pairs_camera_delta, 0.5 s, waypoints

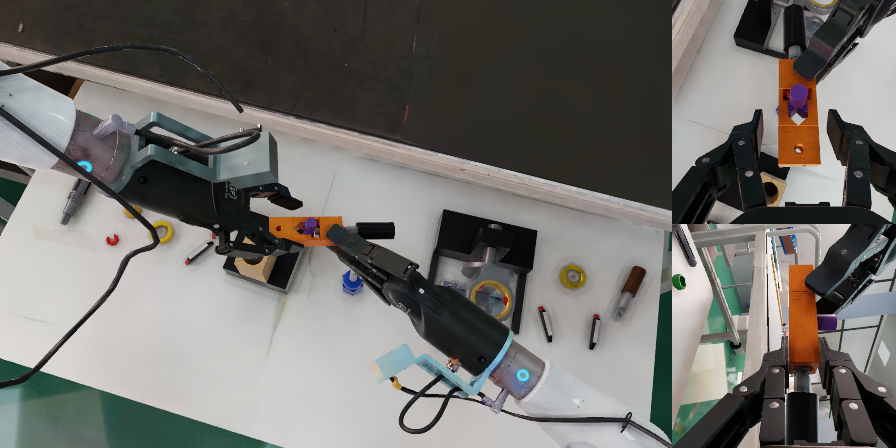R 0 19 682, -80 -58 16, 11 -39 -91, 22. L -53 2 668, 63 26 73, 6 92 -38, 52. Camera 931, 0 -35 -94

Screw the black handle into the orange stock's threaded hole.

R: position x=+0 y=+0 z=+0 grip=-22 | L: position x=+5 y=+3 z=+5 rotation rx=+0.0 ry=+0.0 rz=+0.1 grip=-4
